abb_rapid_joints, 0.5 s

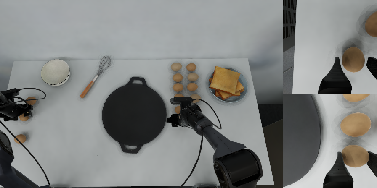R joints 17 100 -51 -6 38 22, 303 -217 34, 12 -2 -99, -1 -100 2, 50. L joints 31 119 -81 -2 55 17, 345 494 31, 0 0 -100, 23 -97 0, 57. Camera 67 -48 985, 36 1 -93, -2 -100 -1
T_ROB_R: MoveAbsJ [17.2,100.5,-51.4,-5.9,37.7,22.2], vmax, fine, tool0;
T_ROB_R: g_MoveTo 49.6;
T_ROB_L: MoveAbsJ [30.8,118.9,-80.5,-2.4,55.0,17.0], vmax, fine, tool0;
T_ROB_L: g_MoveTo 57.2;

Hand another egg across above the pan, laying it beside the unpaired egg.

T_ROB_R: MoveAbsJ [17.1,101.7,-50.2,-5.9,34.6,22.2], vmax, fine, tool0;
T_ROB_R: g_MoveTo 64.6;
T_ROB_L: MoveAbsJ [30.8,120.0,-79.6,-2.4,52.7,17.0], vmax, fine, tool0;
T_ROB_L: g_MoveTo 40.0;
